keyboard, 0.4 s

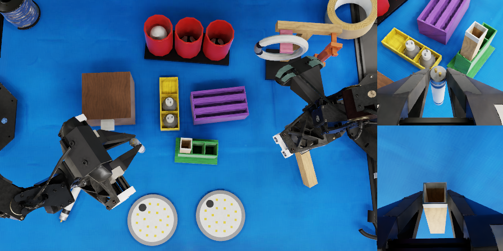R 254 677 95, -6 99 -9, 88 10 46, 21. L -74 586 72, 67 57 48, 58 0 -81, 14. Camera 757, 4 98 17, 100 -4 0

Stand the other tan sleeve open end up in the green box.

R> a85 r60 w19 i19 q19 j22 x5 L> x14
